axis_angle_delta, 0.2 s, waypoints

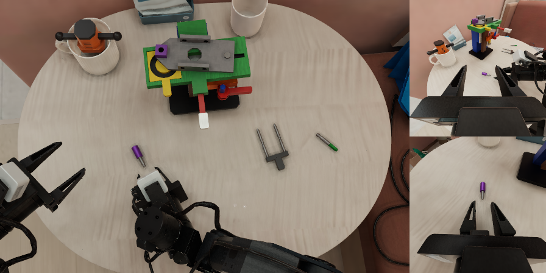R 317 126 30, 78 37 -50, 43 -90 0, 29. L 328 249 174, 67 -72 -21, -73 -68 1, 61. Camera 159 26 910, 26 -1 -97, -6 -100 0

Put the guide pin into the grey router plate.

right position: 1.7 0.9 -1.2; rotation: -0.96 -0.06 -0.29 0.2; gripper: 2.9
left position: 0.1 -0.1 0.0; rotation: 0.52 0.54 0.66 0.1; gripper: 6.1
